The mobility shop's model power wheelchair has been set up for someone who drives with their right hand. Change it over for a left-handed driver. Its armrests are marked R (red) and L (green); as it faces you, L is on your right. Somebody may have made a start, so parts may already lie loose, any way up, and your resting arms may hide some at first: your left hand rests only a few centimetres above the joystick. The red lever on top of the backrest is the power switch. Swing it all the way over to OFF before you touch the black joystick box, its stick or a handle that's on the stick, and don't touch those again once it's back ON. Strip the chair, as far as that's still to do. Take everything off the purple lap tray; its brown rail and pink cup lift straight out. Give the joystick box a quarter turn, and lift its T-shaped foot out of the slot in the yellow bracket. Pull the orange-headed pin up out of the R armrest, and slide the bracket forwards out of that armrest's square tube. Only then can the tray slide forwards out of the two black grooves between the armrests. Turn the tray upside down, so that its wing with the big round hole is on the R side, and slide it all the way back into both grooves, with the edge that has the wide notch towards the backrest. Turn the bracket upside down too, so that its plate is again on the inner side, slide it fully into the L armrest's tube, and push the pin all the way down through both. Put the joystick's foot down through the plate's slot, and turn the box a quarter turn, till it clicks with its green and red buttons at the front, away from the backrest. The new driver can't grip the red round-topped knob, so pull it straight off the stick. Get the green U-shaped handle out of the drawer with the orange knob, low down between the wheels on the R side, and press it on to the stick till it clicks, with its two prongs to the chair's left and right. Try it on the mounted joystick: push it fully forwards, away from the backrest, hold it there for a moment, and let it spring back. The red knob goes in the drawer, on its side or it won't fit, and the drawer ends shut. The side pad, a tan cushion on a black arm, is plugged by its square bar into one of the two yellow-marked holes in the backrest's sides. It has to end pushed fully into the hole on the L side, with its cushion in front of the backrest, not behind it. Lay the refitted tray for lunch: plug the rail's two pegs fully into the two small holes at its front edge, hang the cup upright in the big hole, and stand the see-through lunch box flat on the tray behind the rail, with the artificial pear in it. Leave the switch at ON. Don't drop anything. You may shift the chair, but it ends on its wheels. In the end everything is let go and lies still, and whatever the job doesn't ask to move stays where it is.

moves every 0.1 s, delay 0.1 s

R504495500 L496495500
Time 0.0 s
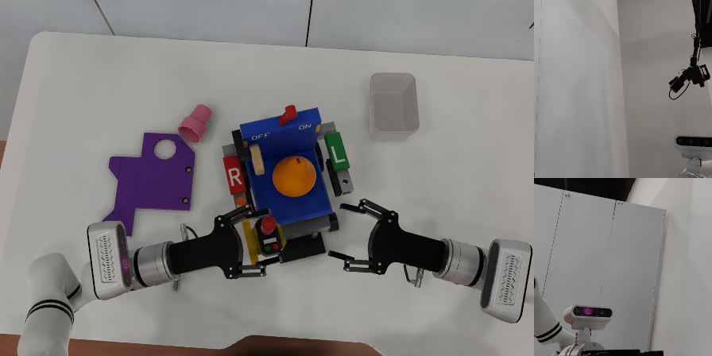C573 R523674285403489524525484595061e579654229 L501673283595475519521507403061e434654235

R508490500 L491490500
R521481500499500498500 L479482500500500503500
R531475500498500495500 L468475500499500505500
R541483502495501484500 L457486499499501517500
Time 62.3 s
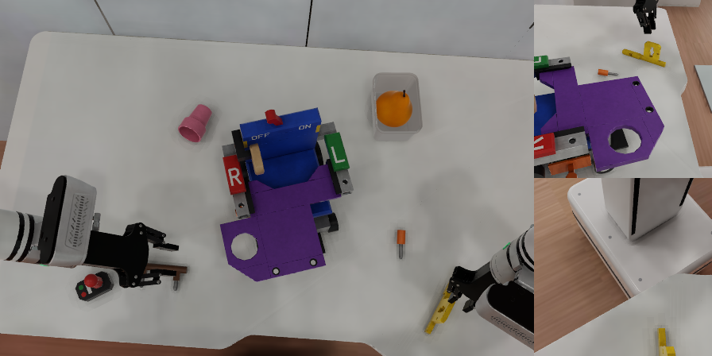C573 R574710263486597478416500554021e614612241 L464688277571570497496500400032e402639228

R495527494
R496521496
R497516496
R498508499
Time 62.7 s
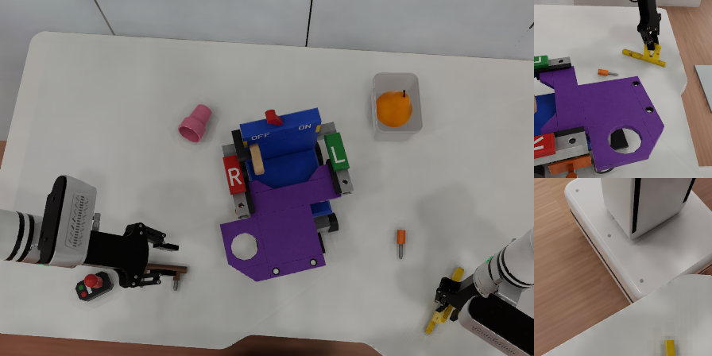C573 R572719260486597478416500554021e612618240 L464688277571570497496500400032e402639228

R499503500
R500501501500500500479
R500501502500500500479
R500500501500500500489
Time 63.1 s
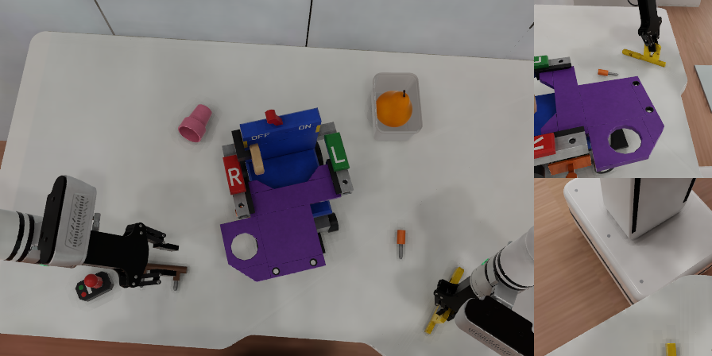C573 R572721260486596478416500554009e612619240 L464688277571570497496500400032e402639228

R500500501500500500492
R500500501500500500492
R500500501500500500492
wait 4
R500495500 L504496503500499501526
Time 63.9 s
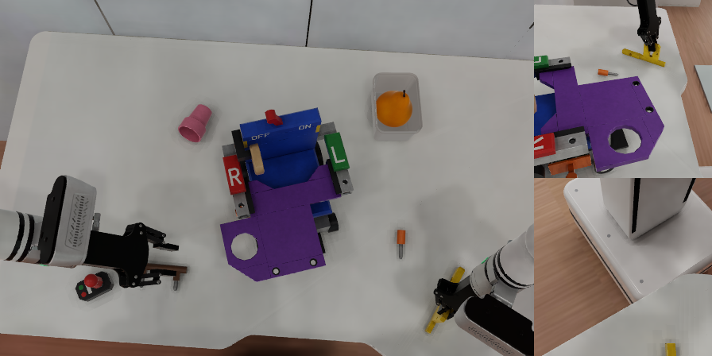C573 R572721260486596478416500554008e612619240 L464688277571570497496500400032e402639228

R500491500 L509492505500498501526
R493480505501508500492 L521483512500497502516
R485471509501517500492 L530476518500496503500
R473468516499529501492 L537470521502496504500
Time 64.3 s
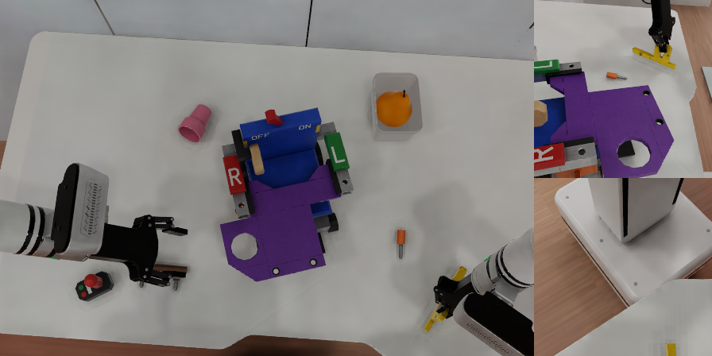C573 R569715261484596479421500561008e613616240 L470684280569572499501498400057e403638232

R465470521498539501492 L539469521501496504500
R459470523497540503492 L540468521501496504500
R459470522496540504492 L540468522502495504500
R459470523494540505492e495504506 L538469520502496503500
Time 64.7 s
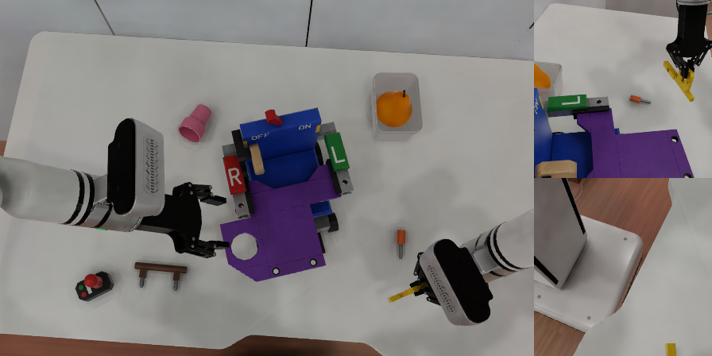C573 R555703270472595487468503595008e613613242 L486671288564577505510498401057e408633246

R458470523493540506492e493506507 L536471519501497503500
R458472520491539507492 L526480513501498503500
R457471521490538508492 L517488508501499502500
R457470522489538509492 L507496503
